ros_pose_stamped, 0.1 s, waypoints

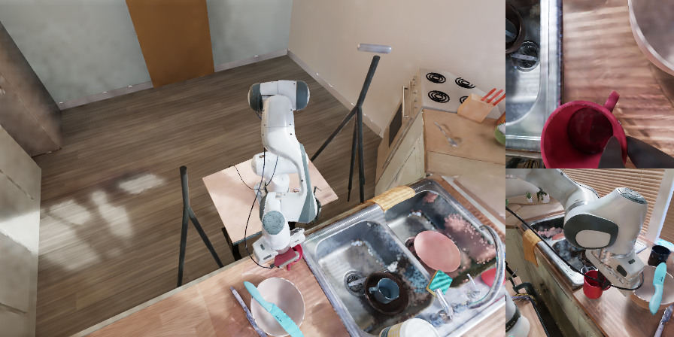R 326 -168 80, -1 19 -98, -2 -98 -19, 9. Camera 650 -459 1124, -57 29 -77, 45 90 0
pose: {position: {x: 0.3263, y: -0.1682, z: 0.0801}, orientation: {x: -0.995, y: 0.007, z: 0.007, w: 0.095}}
gripper: {position: 0.0094}

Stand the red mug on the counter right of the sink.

pose: {position: {x: 0.3288, y: -0.1797, z: 0.0723}, orientation: {x: -0.997, y: 0.007, z: -0.001, w: 0.075}}
gripper: {position: 0.0000}
